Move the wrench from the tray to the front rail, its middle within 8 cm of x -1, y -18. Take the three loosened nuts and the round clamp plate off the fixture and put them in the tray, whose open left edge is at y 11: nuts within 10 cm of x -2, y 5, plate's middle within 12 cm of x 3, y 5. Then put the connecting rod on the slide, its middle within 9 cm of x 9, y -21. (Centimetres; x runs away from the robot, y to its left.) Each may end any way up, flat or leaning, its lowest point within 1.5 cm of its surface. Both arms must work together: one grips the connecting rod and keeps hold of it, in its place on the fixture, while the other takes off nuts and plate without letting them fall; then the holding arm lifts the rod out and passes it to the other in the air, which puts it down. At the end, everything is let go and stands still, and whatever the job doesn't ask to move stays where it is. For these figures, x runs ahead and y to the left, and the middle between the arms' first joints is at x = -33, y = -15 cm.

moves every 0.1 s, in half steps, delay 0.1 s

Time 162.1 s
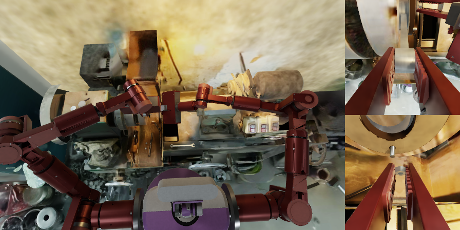C568 R477742358426563524497461592009e623679330 L469714338500600509600499505016e396623280

R500496502536498501491
R500496504536498501491
R500498504536498501491
R500500504536498501491
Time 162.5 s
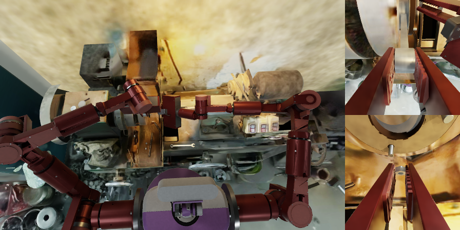C568 R477742359426554539497439579009e621673329 L469714338500600509600499505016e396623280

R498500500518500501491
hold
hold
hold
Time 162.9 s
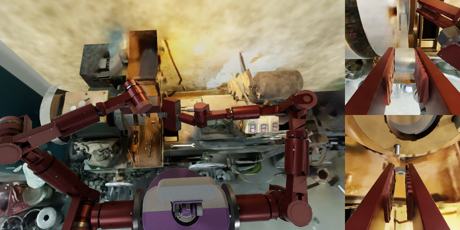C568 R477742358425549545496430571009e621675330 L469714338500600509600499505016e396623280

hold
R503498482490500498491
R507498464480500497491
R508498438466502493491
R509496420456504492491
R507504404450504492491
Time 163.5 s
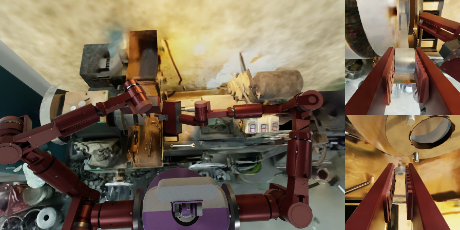C568 R479742349428560535495445584009e621670328 L469714338500600509600499505016e396623280

R502512396448504490491
R482534397454504488491
R466556399462504487491
R455572408472502487491
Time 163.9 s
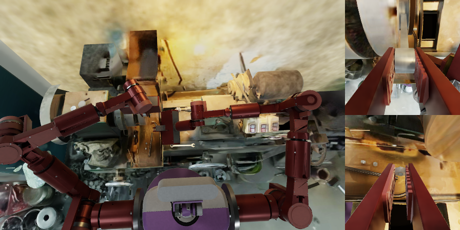C568 R477747327434574513495478597009e615669328 L469714338500600509600499505016e396623280

R447580410476500487491e406546515
R449582420480500487491
R451582428482500489491
R464572455490500494491
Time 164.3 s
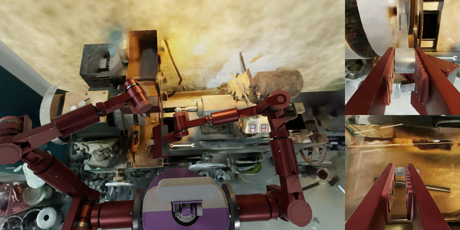C568 R466763309441581500495496600009e597678331 L469714338500600509600499505016e396623280

R477564481496500498491
R486552492
R490540494e486542504
R496520498500500498514e496530504
